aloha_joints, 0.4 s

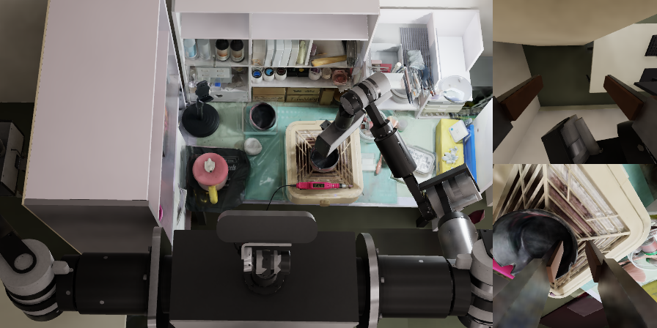R joints 141 -87 -123 -78 32 119 -8, 463 -209 106, 0 1 -100, 70 -71 0, 28. L joints 16 45 -62 -114 76 -141 -158, 259 544 419, -2 0 -100, -100 2 2, 74. Camera -198 29 1830, 33 0 -94, 1 -100 0
[0.281, 0.783, -1.087, -1.996, 1.332, -2.457, -2.764, 1.00, 2.469, -1.510, -2.150, -1.359, 0.557, 2.074, -0.143, 0.37]

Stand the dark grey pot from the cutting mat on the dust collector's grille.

[0.281, 0.783, -1.087, -1.996, 1.332, -2.457, -2.764, 1.00, 2.486, -1.514, -2.137, -1.378, 0.564, 2.113, -0.135, 0.37]
